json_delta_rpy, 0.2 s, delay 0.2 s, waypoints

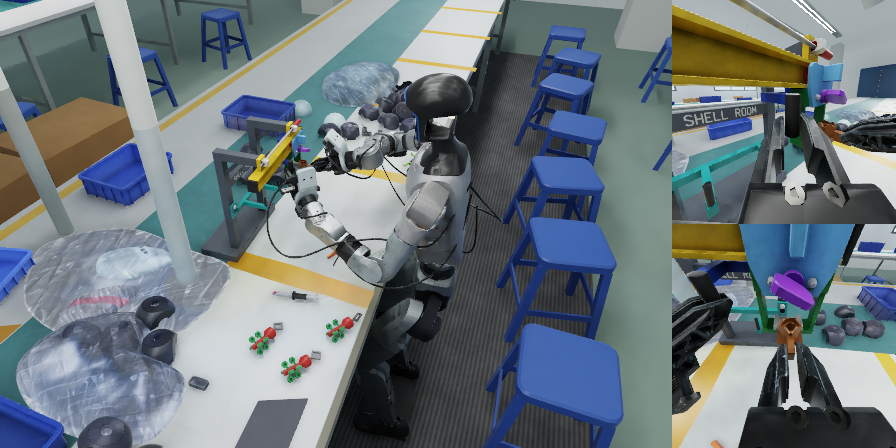R 337 -79 206, 94 -2 -33, -1 -100 3, 8. L 376 -5 232, 65 -69 33, -72 -69 -2, 14. Camera -34 966 893, 22 -75 -63, -96 -28 0

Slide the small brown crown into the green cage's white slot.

{"right": {"position": {"x": 3.6, "y": 1.3, "z": -2.6}, "rotation": {"roll": 0.8, "pitch": -0.6, "yaw": 0.1}, "grip": 0.00}, "left": {"position": {"x": -0.7, "y": 0.6, "z": 0.2}, "rotation": {"roll": 0.2, "pitch": 0.1, "yaw": -0.5}, "grip": 0.00}}
